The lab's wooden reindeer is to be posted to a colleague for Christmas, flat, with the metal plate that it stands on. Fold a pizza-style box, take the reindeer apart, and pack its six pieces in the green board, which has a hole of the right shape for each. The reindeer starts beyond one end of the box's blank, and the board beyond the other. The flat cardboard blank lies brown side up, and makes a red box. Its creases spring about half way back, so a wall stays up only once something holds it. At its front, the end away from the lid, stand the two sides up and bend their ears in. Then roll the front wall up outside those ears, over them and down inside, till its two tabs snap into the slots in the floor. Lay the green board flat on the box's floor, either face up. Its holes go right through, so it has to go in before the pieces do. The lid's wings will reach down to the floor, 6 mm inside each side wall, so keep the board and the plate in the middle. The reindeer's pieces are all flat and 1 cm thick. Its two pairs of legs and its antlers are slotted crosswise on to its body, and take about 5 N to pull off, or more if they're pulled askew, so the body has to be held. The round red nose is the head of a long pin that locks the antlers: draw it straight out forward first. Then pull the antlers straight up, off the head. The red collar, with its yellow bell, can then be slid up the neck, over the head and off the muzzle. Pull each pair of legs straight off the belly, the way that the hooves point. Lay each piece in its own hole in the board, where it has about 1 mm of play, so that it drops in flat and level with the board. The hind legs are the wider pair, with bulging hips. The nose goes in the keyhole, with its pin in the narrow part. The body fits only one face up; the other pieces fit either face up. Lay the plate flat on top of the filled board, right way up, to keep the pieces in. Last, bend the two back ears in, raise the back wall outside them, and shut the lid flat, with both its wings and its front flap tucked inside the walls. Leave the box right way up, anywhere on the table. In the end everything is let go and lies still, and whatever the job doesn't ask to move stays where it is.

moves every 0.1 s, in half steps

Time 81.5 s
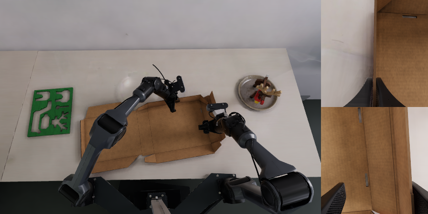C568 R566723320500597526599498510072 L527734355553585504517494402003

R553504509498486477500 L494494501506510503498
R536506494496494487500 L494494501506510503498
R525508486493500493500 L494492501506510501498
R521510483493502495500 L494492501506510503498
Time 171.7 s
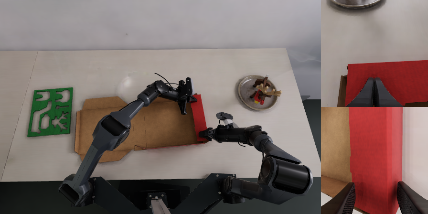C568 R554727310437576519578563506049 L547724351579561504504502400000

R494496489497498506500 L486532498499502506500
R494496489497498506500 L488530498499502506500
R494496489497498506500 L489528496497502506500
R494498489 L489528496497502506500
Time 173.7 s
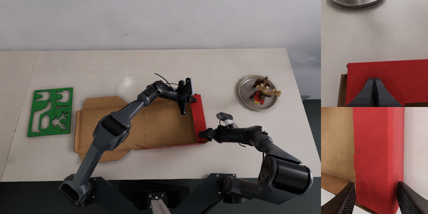C568 R554727309436574518576564506049 L547725351579561504504502400000

R497500495 L490524498
L490522498
L492518499
L494512499
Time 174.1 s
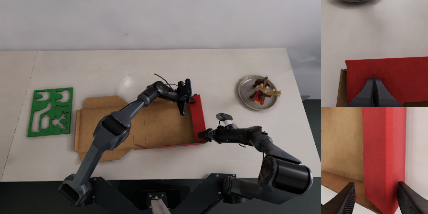C568 R553726309435574517576565506049 L546727351578562504503501400000

L496508497
L496506499
L496504497
L496504497
L496506497
L496504497
L496504497
L496504497
R502504500498500487500 L496504497
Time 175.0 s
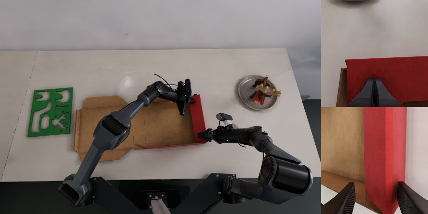C568 R553727308435574517576565506049 L546728351578563503503501400000

R500506500496500475500 L496504497
R502508502496500467495 L496504497
R504504509496500463495
R506502511498500463495
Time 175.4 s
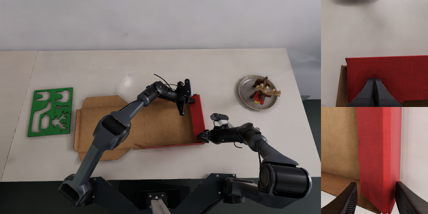C568 R553729307448585511585552505044 L545728351578563503504501400000

R506500513498500463500
R505498515501500462500
R507496518501500462500
R507494519505502474500 L488494488
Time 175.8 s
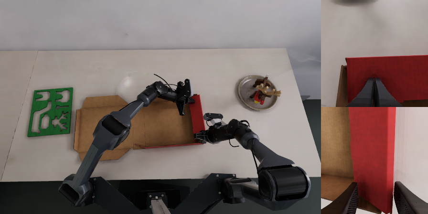C568 R553731305466594505594534507042 L545729350577563503503501400000

R506490521506506487500 L474488475497500504500
R502488521509506496500 L462488463497500506500
R500488520509504497500 L461480458499498506500
R500488520510502500500 L459484454503498509500
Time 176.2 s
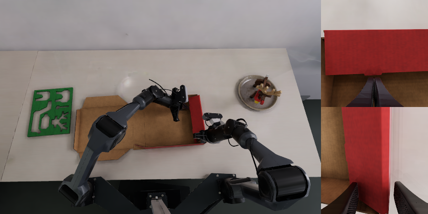C568 R553731306469595505595531505042 L537732342572569498501496400000

R500488520510502500500 L459490454506498511500
R500488520510502500500 L476484475507496505500
R500488520510502500500 L482490478509496506500
R502488521510502500500 L483494479509498506500
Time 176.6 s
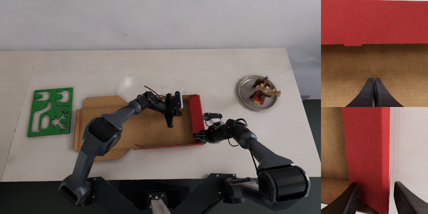C568 R553731306469595505595531506042 L529735336567574499503496400000

R502488521510502500500 L486492477508498503500
R500488520510502500500 L496496487506498499500
R500488520510502500500 L504498499507498497500
R500488520510502500500 L509498506507498495500
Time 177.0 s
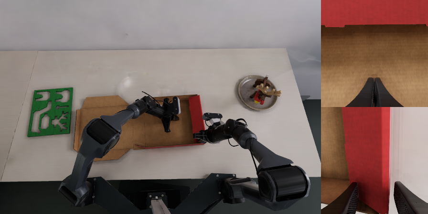C568 R553731306469595505595531506042 L526739332565576499502497400000

R500488520510502500500 L511492508507498495500
R500488520510502500500 L509496508505496495500
R502488521510502500500 L509498506505496495500
R501490518508502499500 L505504505505496497500
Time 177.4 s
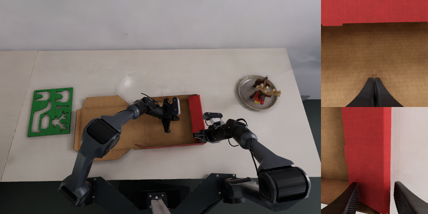C568 R553730306469595506595531506042 L527739332566575500502498400000

R501492514506502499500 L505504505
R502494513 L501508504
R500494512 L499514504
R500494512 L498516502
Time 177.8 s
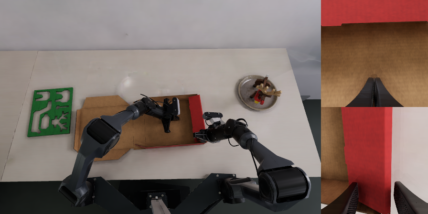C568 R553730307469595507595531506042 L527739332567574501502499400000

R500494512 L498516502
R502496511 L498516502
R502496511 L500514502
R502496511 L500514502
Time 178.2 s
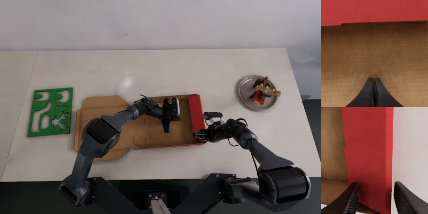C568 R553730307469595507595531506042 L527739332568573501502499400000

R503496509 L500514502
R501496508 L500516502
R501496508 L498516502
R503498509 L498514500
R503498509 L500514500
R503498509 L500514500
R501498508 L498514500
R501498508 L498514500
R503498509 L498514500
R499500508501502492493 L500514500
R493502507499500486493 L498514500
R493504507498502479500 L498514500
R491504506496502479500 L498514500
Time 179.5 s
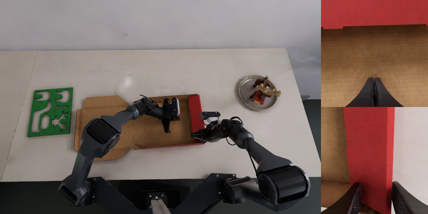C568 R553730307477597507597522507036 L527739332568573501502499400000

R493506505496502479500 L498514500
R493506505496502479500 L498514500
R495508505494502479500 L498514500
R497508506494502479500 L498514500
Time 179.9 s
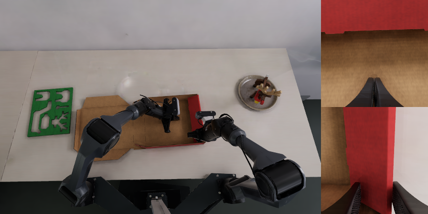C568 R552730307489599504599511507036 L527739332568573501502499400000

R499510506494502477500 L498514500
R499512504494502477500 L498514500
R501514504494502477491 L498514500
R503516505494502477491 L498514500
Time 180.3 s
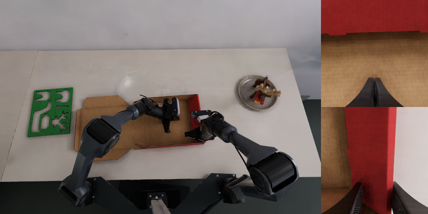C568 R552731308502600501600498507030 L527739332568573501502499400000

R503520505494502477489 L498514500
R501522504494502479493 L498514500
R499518504497502485500 L498514500
R495514503497502493500 L498514500
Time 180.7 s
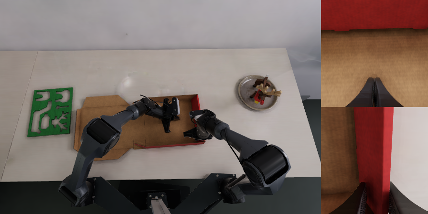C568 R554733308513599499599487507023 L527739332568573501503499400000

R496512501 L498514500
R494512501 L498514500
R494510501 L498514498
R494510501 L498514498
R494510501 L498514500
R494510501 L498514498
R494510501 L498514498
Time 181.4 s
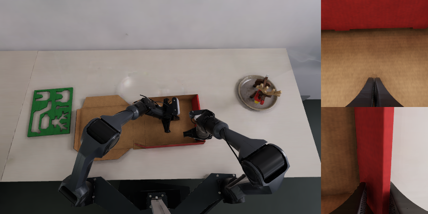C568 R554733308514599498599487507022 L527739332568573501503499400000

R496508501 L498514500
R494508501 L498514500
R494508501 L498514498
R494508501 L498514500
R494508501 L498514500
R494508501 L498514500
R494508501 L498514498
R494508501 L498514498
R494508501 L498514500
R494508501 L498514500
R496512501499502504500 L498514498
R498516502501502508500 L498514498
R500520502500502512500 L498514500
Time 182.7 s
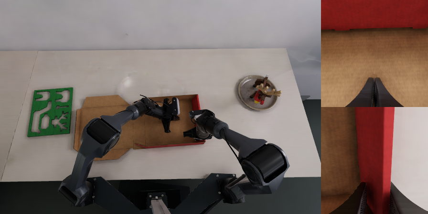C568 R554734309512599499599488507022 L527739332568573501503499400000

R502522502499500516500 L498514500
R504520499498500514488 L498514498
R507516497498500514488 L498514498
R507514497498502512483 L498514498
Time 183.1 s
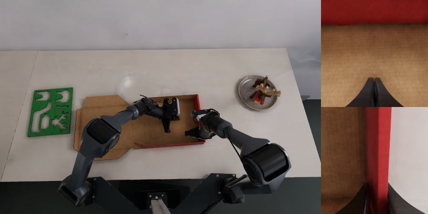C568 R554735309505600498600495508011 L527739332568573501503499400000

R505514495498502512486 L498514498
R501512494498502510493 L498514498
R501512494499502506492 L498514498
R501512494499502504492 L498514498
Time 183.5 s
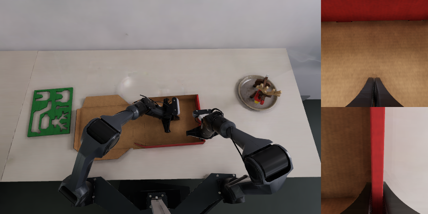C568 R555735309502600498600499507008 L527739332568573501503499400000

R501512494 L498514498
R501512494 L498514498
R501512494 L498514498
R501512494 L498514498
R501512494 L498514498
R501512494 L498514498
R501512494 L498514498
R501512494 L498514498
R501512494 L498514498
R501512494 L498514498
R501512494 L498514498
R501512494 L498514498
R501510496 L490490498
R501510496 L480466496
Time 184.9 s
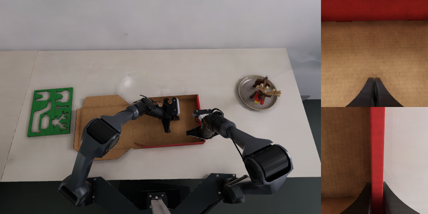C568 R555735309501600498600499507008 L526739332567574502503499400000

R500508498 L472444497
R500506498 L470426499
R500506500500500500492 L455422504498492500514
R500504500 L438424505496484499505
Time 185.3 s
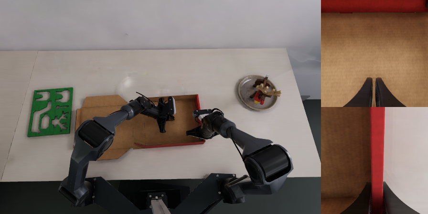C568 R555735309501600498600499507008 L519734331563577502505498400005

L436436505496482499500
R500504500 L432450506496480499500
R500504500 L428458505496478501506
R500504500 L420462506496476501506
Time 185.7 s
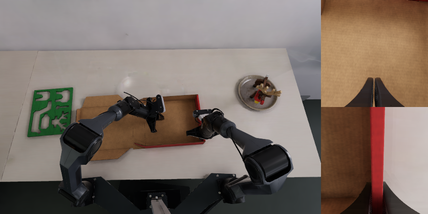C568 R555735309501600498600499507008 L506731330560580505516493402002

R502504500 L441464510500480500505
R502504500 L441464514500480500505
L435464513500478502505
L421464512499474504500
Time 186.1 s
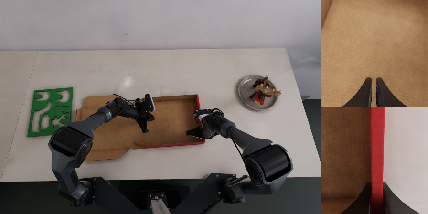C568 R555735309501600498600499507008 L495730330557582508527490404005

L441466514502478502500
L441468514502478502500
L433468512502478502500
L419468512499474504500
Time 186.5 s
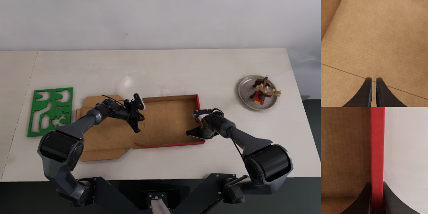C568 R555735309501600498600499507008 L483729330552585512539489409005

L439468513502480502500
L439470513502480502500
L431470512499478504500
L419470510499474506500
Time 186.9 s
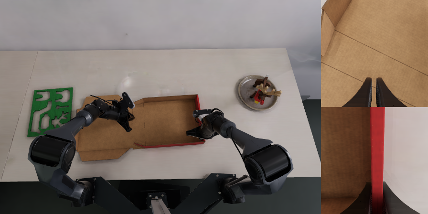C568 R555735309501600498600499508008 L471728330547587515550488414005

L437470509500480502500
L438470505500480502505
L432470504497480504505
L418470504497476504500
